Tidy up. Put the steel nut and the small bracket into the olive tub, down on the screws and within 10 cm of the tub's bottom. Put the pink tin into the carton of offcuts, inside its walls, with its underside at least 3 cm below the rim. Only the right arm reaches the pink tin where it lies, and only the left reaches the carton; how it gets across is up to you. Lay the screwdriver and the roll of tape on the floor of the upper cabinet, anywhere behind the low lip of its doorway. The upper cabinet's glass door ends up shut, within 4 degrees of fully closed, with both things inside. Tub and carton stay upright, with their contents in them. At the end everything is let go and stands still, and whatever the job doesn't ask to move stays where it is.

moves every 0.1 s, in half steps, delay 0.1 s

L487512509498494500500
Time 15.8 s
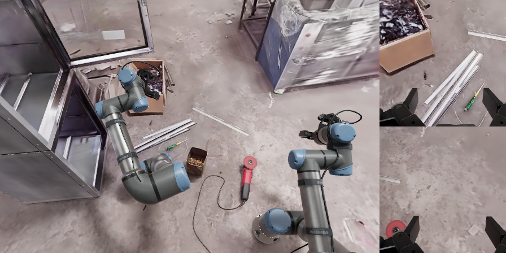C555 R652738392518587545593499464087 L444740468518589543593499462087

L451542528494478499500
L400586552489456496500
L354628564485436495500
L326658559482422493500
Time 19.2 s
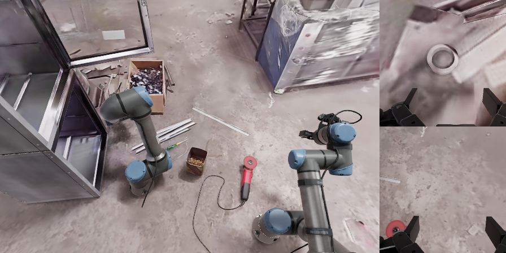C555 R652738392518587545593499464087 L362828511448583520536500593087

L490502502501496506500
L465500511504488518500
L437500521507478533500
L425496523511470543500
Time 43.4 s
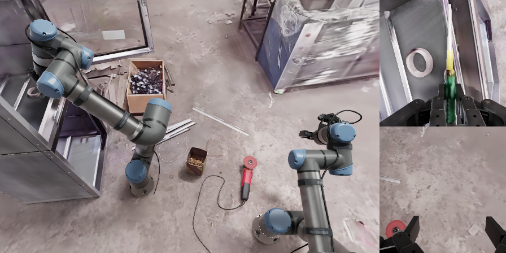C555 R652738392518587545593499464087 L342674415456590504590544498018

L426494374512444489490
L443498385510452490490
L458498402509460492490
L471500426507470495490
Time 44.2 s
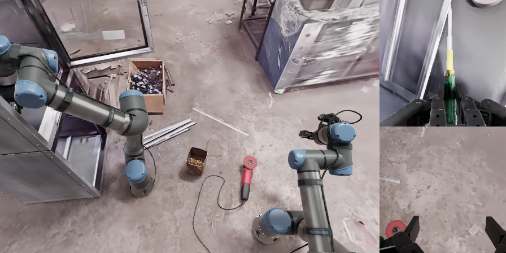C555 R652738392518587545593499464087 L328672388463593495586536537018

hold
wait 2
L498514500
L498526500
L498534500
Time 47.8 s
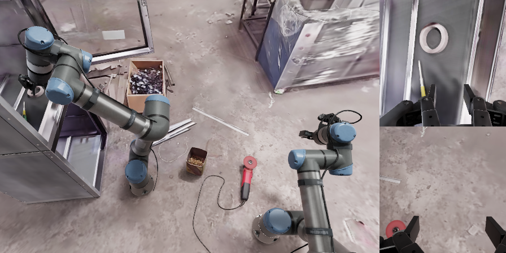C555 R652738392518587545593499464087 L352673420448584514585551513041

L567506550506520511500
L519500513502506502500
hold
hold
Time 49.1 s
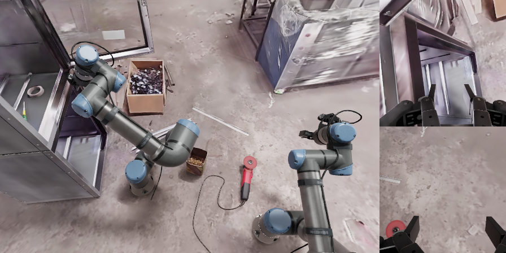C555 R652738392518587545593499464087 L377705443458586529587547487041

L627682554492534489500
L609650533493528493500
L573600516495518497500
L534544506498508498500
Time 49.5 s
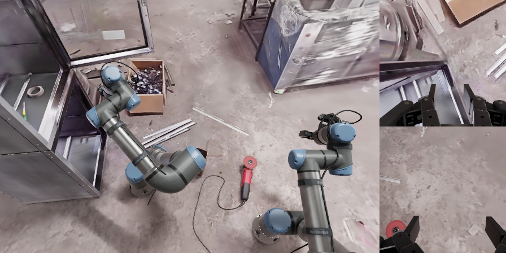C555 R652738392518587545593499464087 L397733450468589532585541469041

L508512500
hold
hold
hold
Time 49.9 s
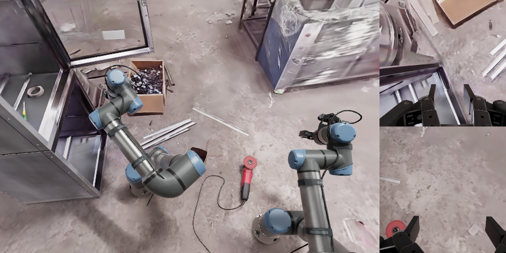C555 R652738392518587545593499464087 L398734451469590532586541468041

hold
L498510511
L492534542501500494500
L485576587499500486500
L488624627496500478500
L505670648493500475500
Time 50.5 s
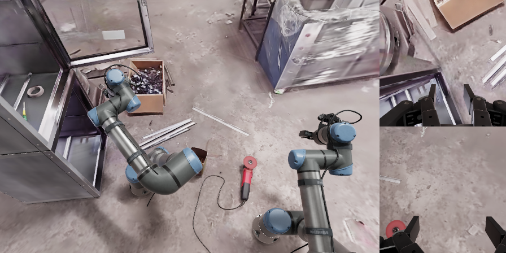C555 R652738392518587545593499464087 L396749467477592531589533468041

L532708653490500471500
L561738641488500470500
L590752617484498473500
L610754582483498475500
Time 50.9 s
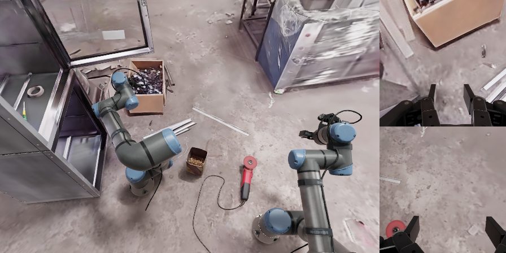C555 R652738392518587545593499464087 L405786489492597525593516467041

L618736548484496479500
L612704519484498481500
L592656500487498486500
L560598492490500492500
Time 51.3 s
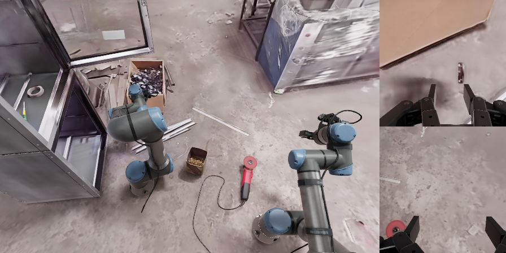C555 R652738392518587545593499464087 L424824495503599515594502467041

L527544495
L508512498
hold
hold
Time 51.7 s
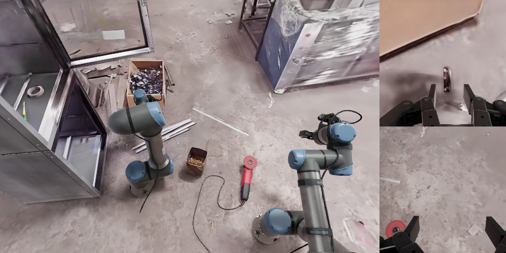C555 R652738392518587545593499464087 L428829494505599513595500467041

hold
L500512502500498500494
L501524506500496500494
L502532508500496500495
L502534508
L501532506500498500500
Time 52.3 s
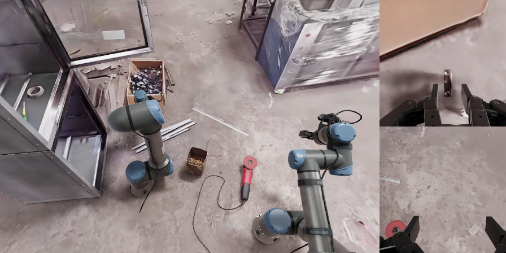C555 R652738392518587545593499464087 L428834495504599513595500469034

L501530506
L501526506500496500500
L501520504
L500516502
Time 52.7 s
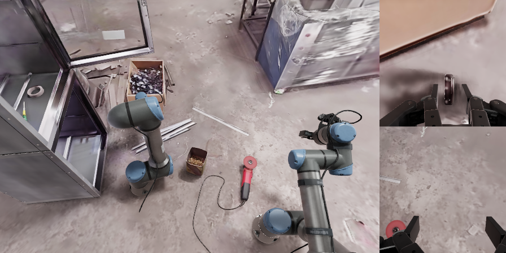C555 R652738392518587545593499464087 L428839496504599514596500471034

L500512502
L500510500
L502504500
L500502500500500500466
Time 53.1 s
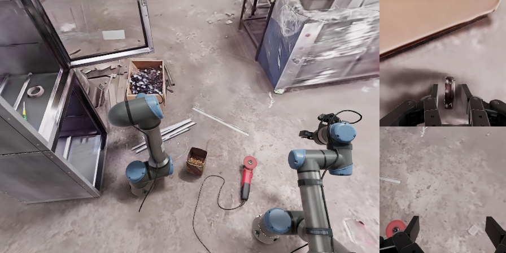C555 R652738392518587545593499464087 L428840496504599513596500471034

L500500500500500500466
L500500500500500500468
L500498502500500500484
L498500500500500500493
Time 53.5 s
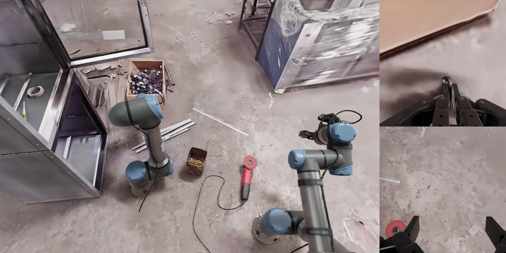C555 R652738392518587545593499464087 L428840496504599513596500471003

hold
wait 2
L502488500
L502476500
L500466500
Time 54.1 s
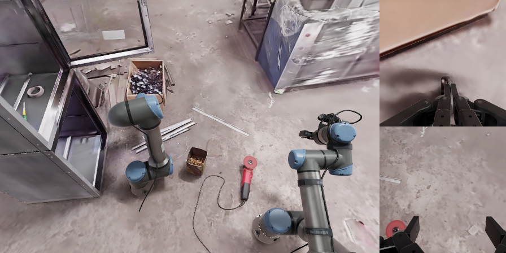C555 R652738392518587545593499464087 L428838496504599513596500471003

L498464502
L498464502
L498466502
L498478502
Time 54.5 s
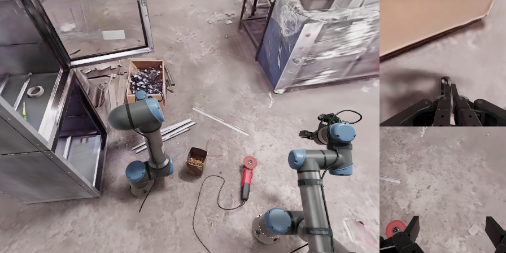C555 R652738392518587545593499464087 L428833496504599513596500471003

L498490502
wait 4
L510496500
L536488495498506500497
L576478483494514501497
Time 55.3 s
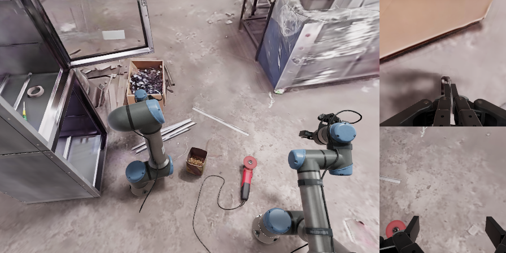C555 R652738392518587545593499464087 L430831496504599513596500470003

L614466469492522502497
L647456448490528502497
L669446428489534504497
L681440403487538505497
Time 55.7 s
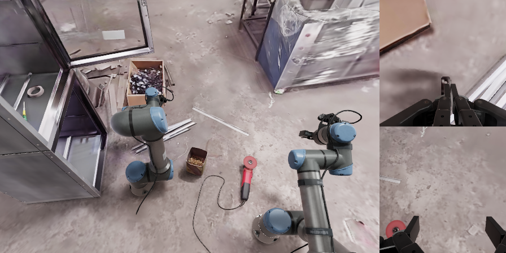C555 R652738392518587545593499464087 L454824488505600506589498455003

L684434378487542507497
L675428353487544509497
L661424334488546511497
L638424320488544513497
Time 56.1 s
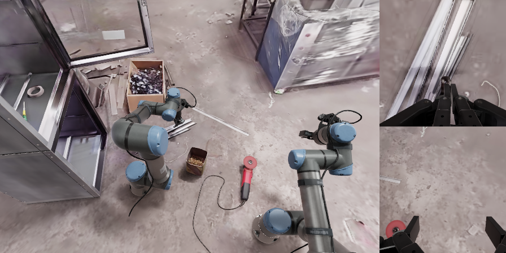C555 R652738392518587545593499464087 L486812463500600497574498433003

L612426313490544512497
L585428314493542514497
L559432323494538511497
L536440344496534511497
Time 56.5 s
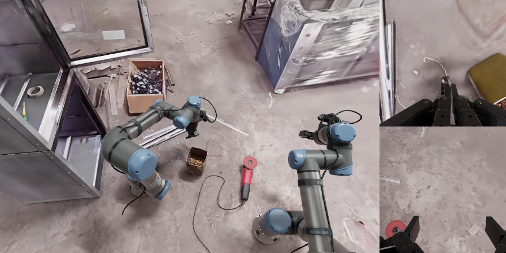C555 R652738392518587545593499464087 L503799430491599493554499416003

L519452370498528509497
L507464403498522509497
L502478438499512506497
L499490474500506502497
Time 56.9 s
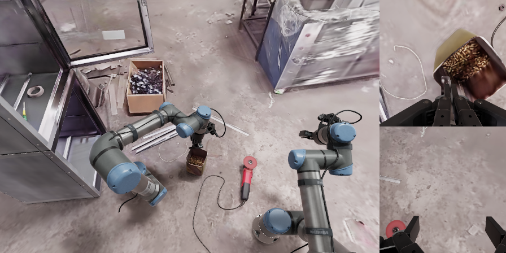C555 R652738392518587545593499464087 L505792410484599493541500409003

L501498494
hold
hold
hold
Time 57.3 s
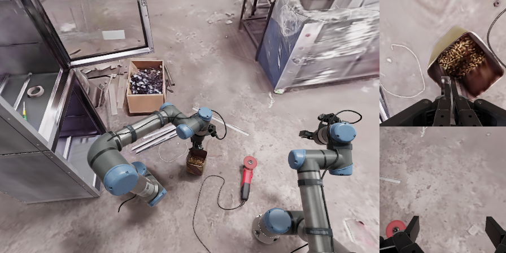C555 R652738392518587545593499464087 L506791410485599493541500409003

L505530493
L513592473
L515646450498502502497
L508638447
L500574469
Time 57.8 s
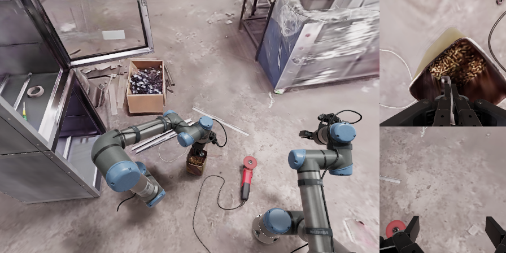C555 R652738392518587545593499464087 L508811403484598493540500408003

L498522490
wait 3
L500508500
L500516500
L500522500
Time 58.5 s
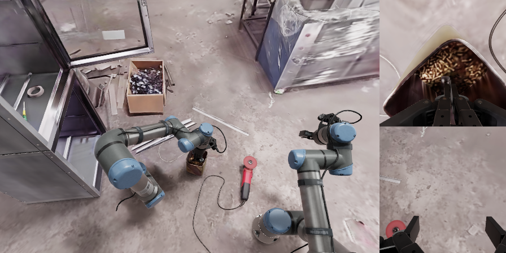C555 R652738392518587545593499464087 L508815402484598493540500408003

L500522498
L500520498
L500518500
L500512500
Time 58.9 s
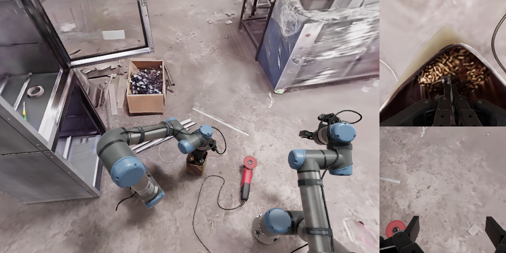C555 R652738392518587545593499464087 L508819402484598493540500408003

L500506500
hold
L500502500500500500523
L500502500500500500523
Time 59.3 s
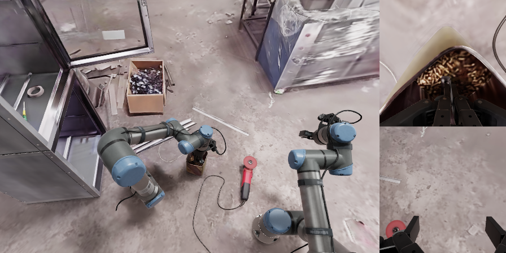C555 R652738392518587545593499464087 L508819402484598493540500408004

L500502500500500500523
L500502500500500500510
L500490500
L500476500
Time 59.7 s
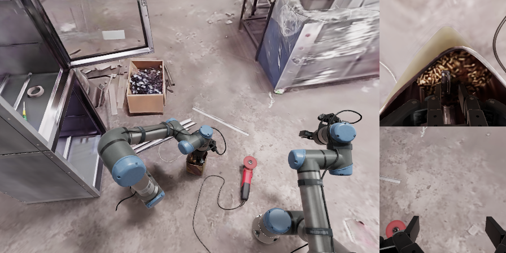C555 R652738392518587545593499464087 L508819402484598493540500408027

L500464500
L500468500
L500480502
L502492502
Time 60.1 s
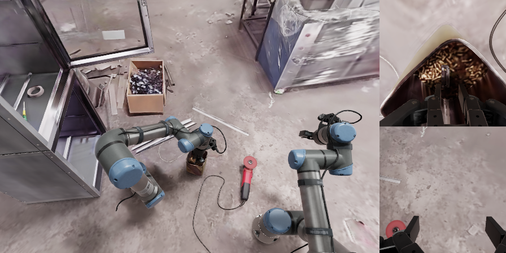C555 R652738392518587545593499464087 L507814402484598493540500408027

L502496502
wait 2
L536450517515520491500
L598348533542552475500
L621298533555566469500
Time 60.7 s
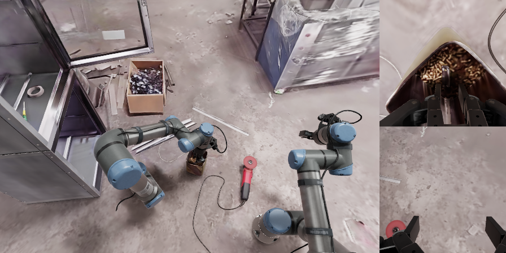C555 R652738392518587545593499464087 L514806404489599503529506404027

L578358515537542478500
L523454502511514494500
hold
hold
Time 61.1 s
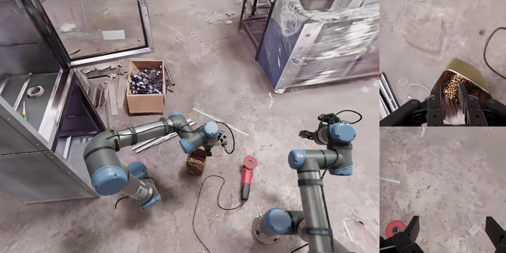C555 R652738392518587545593499464087 L524788406500598520512520403027

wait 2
L514516497498500500500
L550560486492498500500
L596618469483498497500
L620668450475496499500
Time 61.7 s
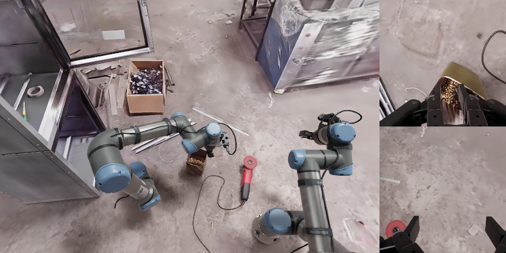C555 R652738392518587545593499464087 L531797404500599516513515402027

L616688436473496499500
L591676435476496503500
L557626450484498501500
L526560475492498502500
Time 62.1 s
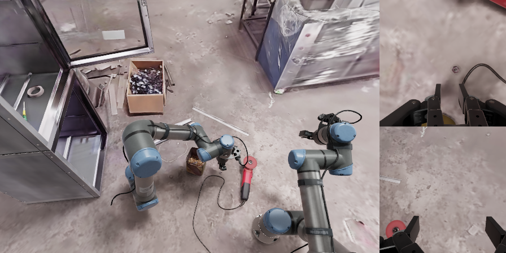C555 R652738392518587545593499464087 L549827393500600501515501401027

L507516493
hold
hold
hold
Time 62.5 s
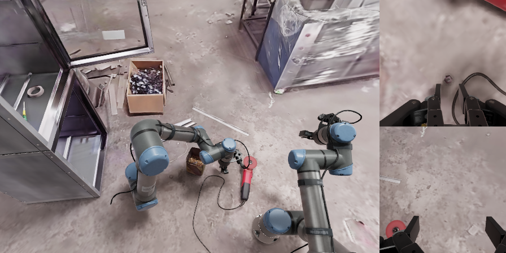C555 R652738392518587545593499464087 L550829392500600500515500401027

L498512500500500500508
L498524500500500500508
L498534500500500500507
L498534502
L498534502
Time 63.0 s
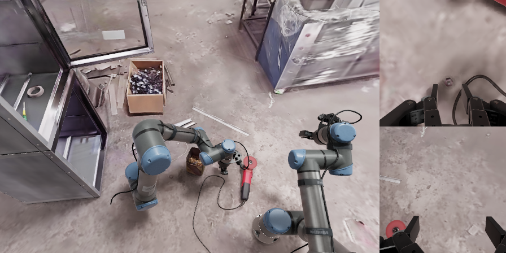C555 R652738392518587545593499464087 L550834392500600500515500401034

L498532502
L498530500
L498520500
L498516500
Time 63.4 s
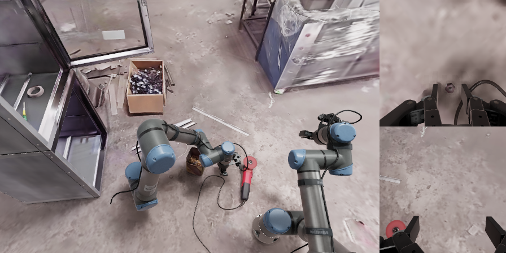C555 R652738392518587545593499464087 L550839393500600500515500401034

L500512502
L498510500
L498504500
L498502500500500500466
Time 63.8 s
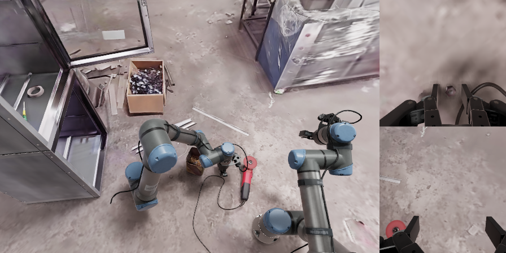C555 R652738392518587545593499464087 L550841393500600500515500401034

L500500502500500500466
L500500502500500500468
L500500500500500500484
L500500500500500500486
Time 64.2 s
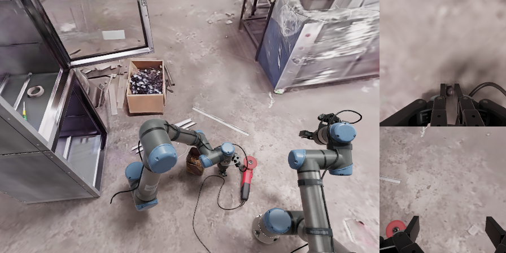C555 R652738392518587545593499464087 L550841393500600500515500401014

L500500500500500500486
L500488500500500500486
L500476500
L500466500
L502464500
L502464500
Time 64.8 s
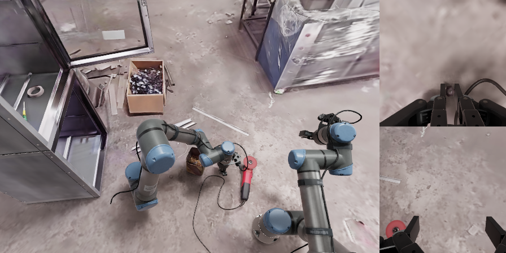C555 R652738392518587545593499464087 L549836393500600500515500401014

L502466502
L502478502
L502490502
hold
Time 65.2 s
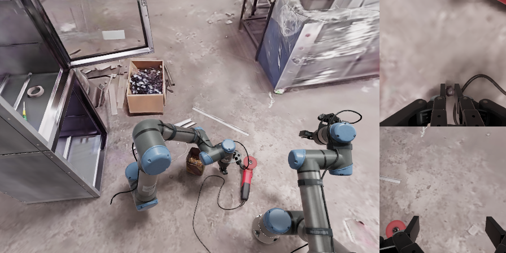C555 R652738392518587545593499464087 L549832393500600500515500401014

hold
L496484503
L482450514501494494490
L462404524503488485490
L437368531506480476490
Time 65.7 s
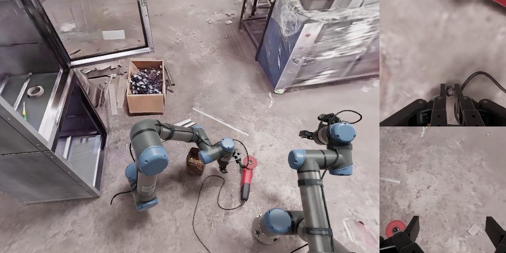C555 R652738392518587545593499464087 L545822396505600501520500402014

L418352529507478474490
L405354523507476472490
L401372514507478474490
L407396504507478476490
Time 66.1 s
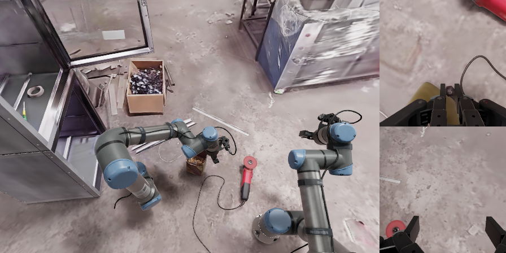C555 R652738392518587545593499464087 L531799399520598507532500405014

L424426499506482480490
L451456498506488487490
L477484498503496493490
L494498499
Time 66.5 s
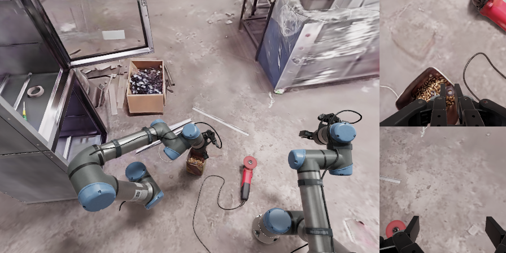C555 R652738392518587545593499464087 L521789399528595512540500408014

hold
hold
hold
L499516504
L493554518
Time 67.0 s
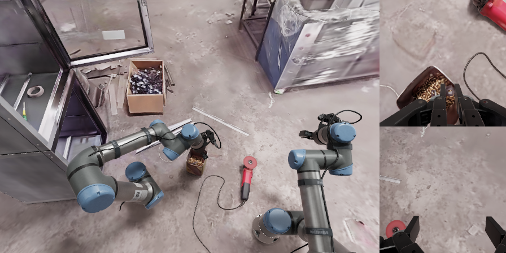C555 R652738392518587545593499464087 L521789399528595512540500408014

L486598533500498502490
L477626537
L471618530498496500490
L475586517
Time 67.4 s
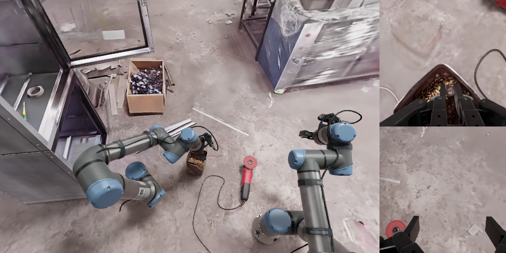C555 R652738392518587545593499464087 L517808405528595513541500409014

L487540509
L496512503
hold
hold
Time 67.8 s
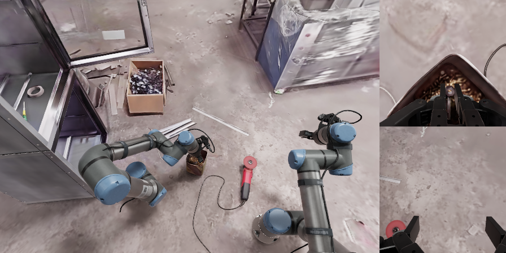C555 R652738392518587545593499464087 L516813406528595512541499409014

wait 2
L500512498
L500524500
L500534500
L500530500
L500518500
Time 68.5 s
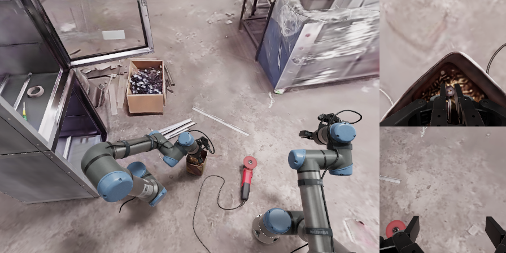C555 R652738392518587545593499464087 L516818406528595512541499409014

L500506500
L500500500500500500514
L500500500500500500513
L500500500500500500513
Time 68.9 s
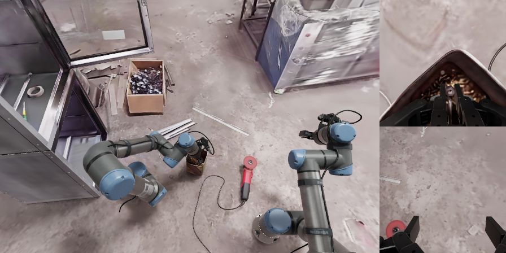C555 R652738392518587545593499464087 L516819406528595512541499409023

hold
L500488500
L500476500
L502464502
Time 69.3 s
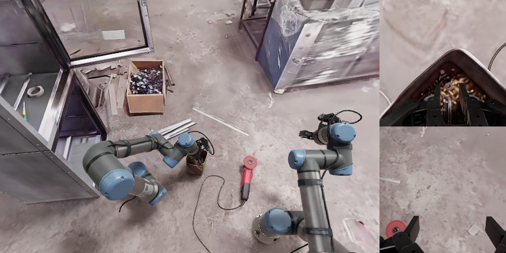C555 R652738392518587545593499464087 L515817406528595512541499409027

L502464502
L502464502
L500466500
L502464500
